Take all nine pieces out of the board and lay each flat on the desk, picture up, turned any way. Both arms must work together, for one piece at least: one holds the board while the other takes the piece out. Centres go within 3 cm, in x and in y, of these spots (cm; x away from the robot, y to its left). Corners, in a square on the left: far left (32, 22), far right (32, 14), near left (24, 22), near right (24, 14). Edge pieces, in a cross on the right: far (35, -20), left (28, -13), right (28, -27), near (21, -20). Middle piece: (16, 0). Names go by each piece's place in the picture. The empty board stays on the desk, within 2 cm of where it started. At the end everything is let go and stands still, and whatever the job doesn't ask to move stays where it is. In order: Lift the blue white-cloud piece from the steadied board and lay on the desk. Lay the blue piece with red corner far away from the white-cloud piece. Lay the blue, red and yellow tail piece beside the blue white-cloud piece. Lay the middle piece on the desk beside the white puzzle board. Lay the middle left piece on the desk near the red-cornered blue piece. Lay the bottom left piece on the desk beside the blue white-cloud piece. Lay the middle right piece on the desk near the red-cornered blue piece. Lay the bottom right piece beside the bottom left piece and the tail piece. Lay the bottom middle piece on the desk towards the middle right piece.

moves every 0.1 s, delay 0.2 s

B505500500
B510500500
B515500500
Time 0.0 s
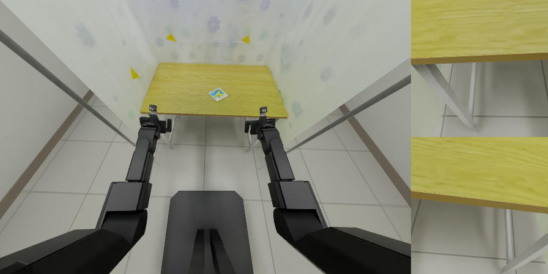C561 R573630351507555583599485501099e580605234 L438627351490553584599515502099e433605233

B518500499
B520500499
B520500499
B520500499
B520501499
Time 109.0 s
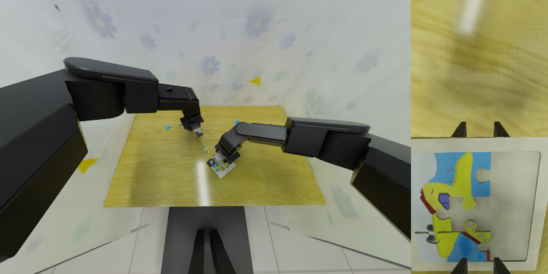C561 R526641297501600500440501580017e595565291 L485638336500600500410500456018e440539309

R494510491
R495510493
R495511494
R496512493
R497510494
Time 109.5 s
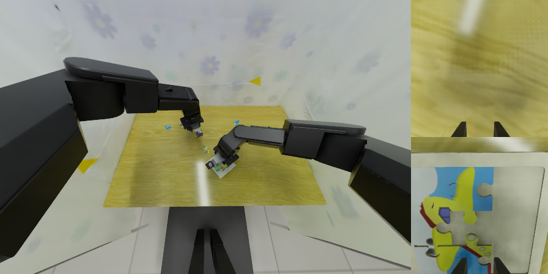C561 R525643295500600500439500579017e594566290 L485638336500600500410500456018e440539309

R499508495
R498506497
R498506497
R498506497
R498506497
R499505497
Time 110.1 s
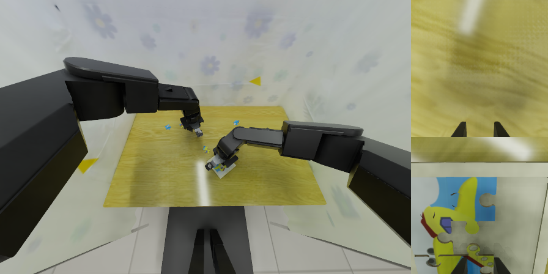C561 R524645294501600500439500579017e593567290 L485638336500600500410500456018e440539309

R500504498
R500502500
hold
hold
hold
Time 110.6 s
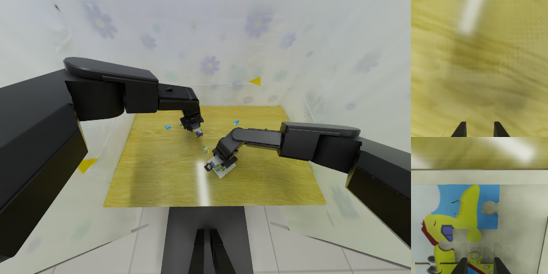C561 R524646294501600499439501579017e592568290 L485638336500600500410500456018e440539309

hold
R499503498
R498505496
R498506494
R498506494
R498505495
R498505495
R498506497
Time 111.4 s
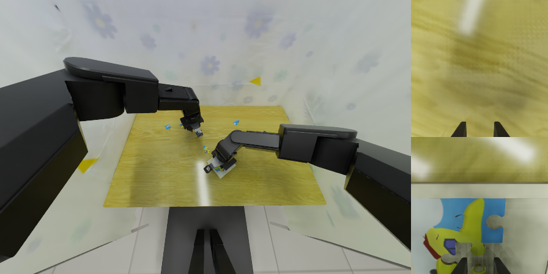C561 R523648292501600499439501579017e592569289 L485638336500600500410500456018e440539309

R499506498
R500504500
R501503499
R501503499
R501503499
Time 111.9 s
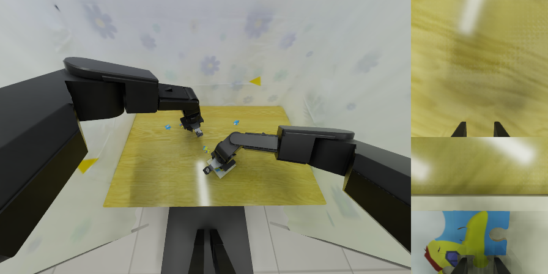C561 R522649291501600500439501579017e591570289 L485638336500600500410500456018e440539309

R501503499
R501503499
R501503499
R501503499
R501503499500501500489
R501502499500501500489
R501503500500501499495
R501503500
R500501501
R500499502
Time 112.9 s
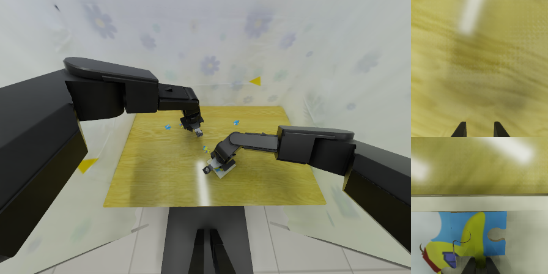C561 R522649292501600500439500579006e591570289 L485638336500600500410500456018e440539309

R501497503
R501494503
R500489503
R500484503
R500483504
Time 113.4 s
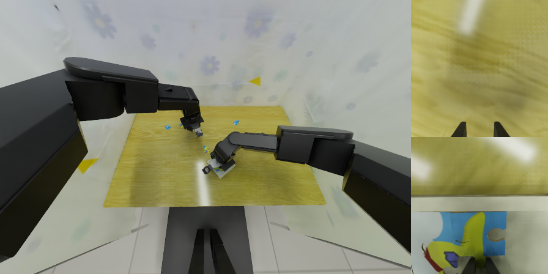C561 R522648291502600499440502580006e591570289 L485638336500600500410500456018e440539309

R498481505501499503500
R498485505
R500490506
R502492505
R502492505
